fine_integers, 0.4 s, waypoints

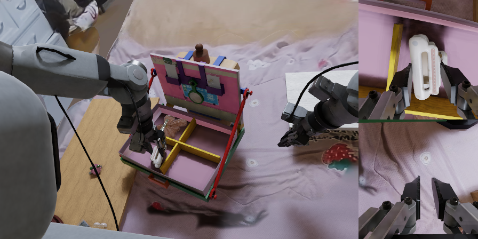R 480 -249 186, 17 48 -86, 94 -35 0, 17. L 445 123 157, 0 2 -100, 9 100 2, 32. Camera 1 -193 860, 61 29 -74, 19 -96 -22
48041,-24895,18555,-22673,-15777,-6241,1717,44457,12338,15739,-1355,-31381,-314,3170

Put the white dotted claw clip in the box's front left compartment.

48040,-24897,18558,-22687,-15772,-6242,1758,44637,12230,14723,-1328,-31408,-274,0
